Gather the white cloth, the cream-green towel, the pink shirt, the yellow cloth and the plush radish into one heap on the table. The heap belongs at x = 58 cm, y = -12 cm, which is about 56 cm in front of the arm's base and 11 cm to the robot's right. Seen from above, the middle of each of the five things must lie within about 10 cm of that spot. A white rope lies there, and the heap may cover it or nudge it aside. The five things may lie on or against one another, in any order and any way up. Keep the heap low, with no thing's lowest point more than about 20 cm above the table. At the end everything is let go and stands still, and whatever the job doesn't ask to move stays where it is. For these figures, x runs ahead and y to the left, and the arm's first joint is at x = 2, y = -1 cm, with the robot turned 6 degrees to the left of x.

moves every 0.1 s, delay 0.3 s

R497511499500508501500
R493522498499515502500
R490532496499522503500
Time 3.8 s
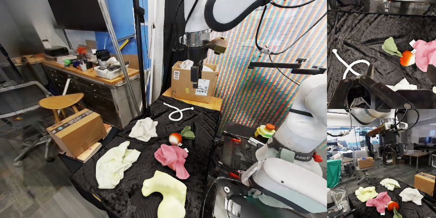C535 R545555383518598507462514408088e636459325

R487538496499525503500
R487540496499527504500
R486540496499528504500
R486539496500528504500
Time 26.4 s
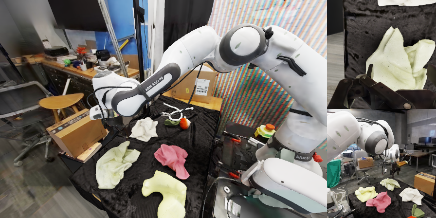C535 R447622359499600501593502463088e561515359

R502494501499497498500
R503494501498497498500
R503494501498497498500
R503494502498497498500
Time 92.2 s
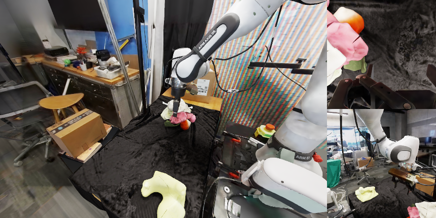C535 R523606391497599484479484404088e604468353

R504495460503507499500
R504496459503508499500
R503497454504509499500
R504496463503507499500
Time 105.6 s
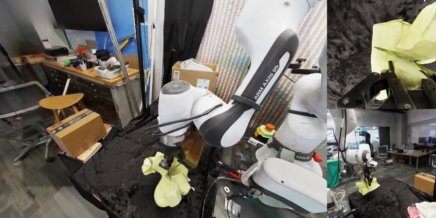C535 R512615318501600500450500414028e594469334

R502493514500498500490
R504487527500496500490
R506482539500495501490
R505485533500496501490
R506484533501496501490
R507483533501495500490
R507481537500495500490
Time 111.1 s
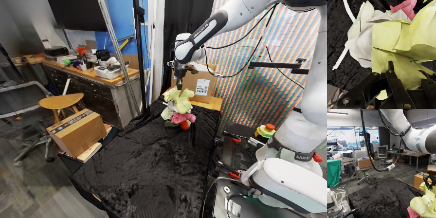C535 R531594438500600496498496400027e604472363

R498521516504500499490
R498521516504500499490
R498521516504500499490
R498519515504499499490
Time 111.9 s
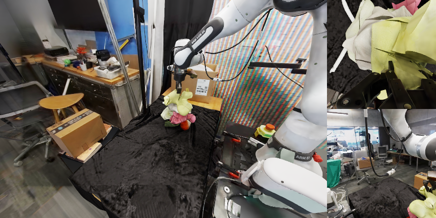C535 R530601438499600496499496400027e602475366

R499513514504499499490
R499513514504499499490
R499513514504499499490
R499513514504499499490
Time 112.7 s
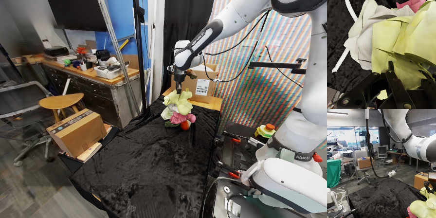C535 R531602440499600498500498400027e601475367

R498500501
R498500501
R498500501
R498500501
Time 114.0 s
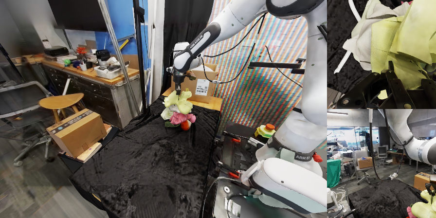C535 R530605442500600500500500400027e600477368

hold
R500498500500500500540
R500498500500500500540
R500496499500500500540
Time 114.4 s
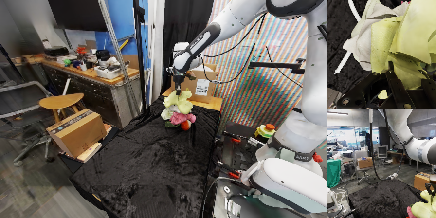C535 R530605442500600500499500400027e600477368

R501494499500500500540
R501487499500500500540
R501481499500500500534
R502466498499500500525
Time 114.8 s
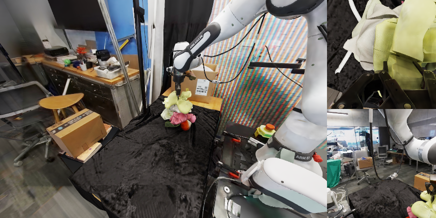C535 R530604443500600500499500400049e600477368

R504454496499500499515
R505440493498500499507
R506430492
R506426491
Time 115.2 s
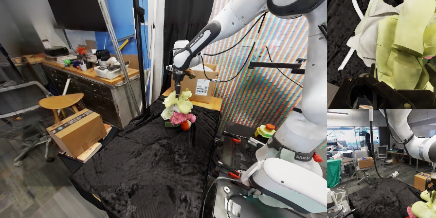C535 R529602444499600501499501400081e600477368

R506425490
R506447489
R505469489
R505488488497499500500
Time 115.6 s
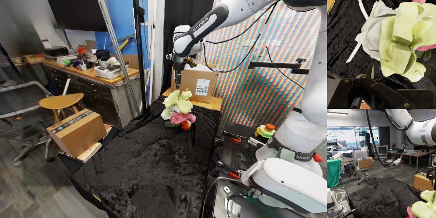C535 R529583445500600502499502400088e604472362

R504497489496499499500
R504499489496499499500
R503499490497499500500
R502498490497499500500
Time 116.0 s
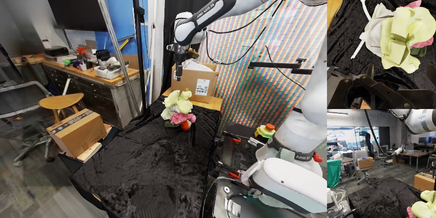C535 R529572445500600503498503400088e607469359

R502498490497499500500
R502498490497499500500
R502498491497499500500
R503498491497499500500
R502498491
R502498491
R502498492
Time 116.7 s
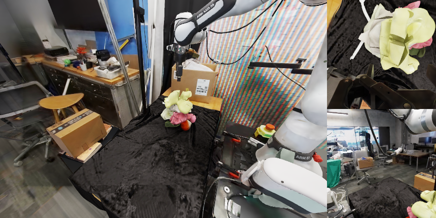C535 R530572444500600502499502400088e607469359

R502498492
R502498492
R502498492
R502498492
R501497492
R501497494
R501497496
R501497497
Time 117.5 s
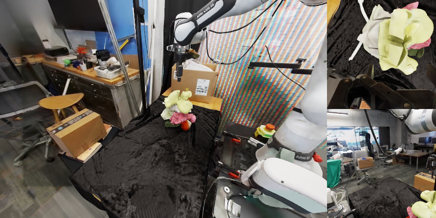C535 R530573444501600501498501400088e607469359

R502497497
R502497498
R502498498
R502499499
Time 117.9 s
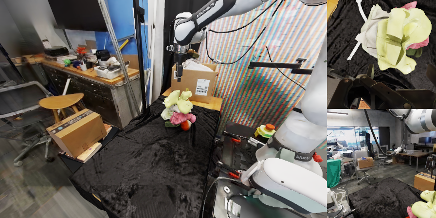C535 R530573443501600500499500400088e607469359

R502500499
R502500499
R502500499
R502500499
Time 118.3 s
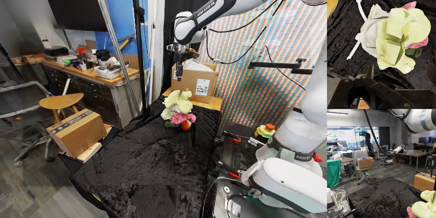C535 R530572442500600500499500400088e607469358

R502500499
hold
hold
hold
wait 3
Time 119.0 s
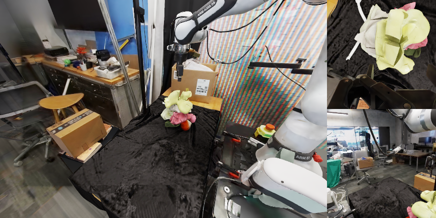C535 R530572442500600500499500400088e608469358

hold
hold
hold
hold
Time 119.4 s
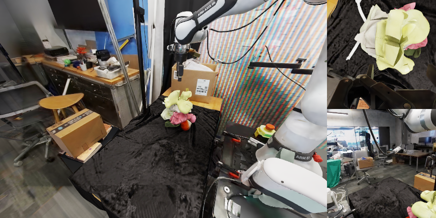C535 R530572442500600500499500400088e608469358

done
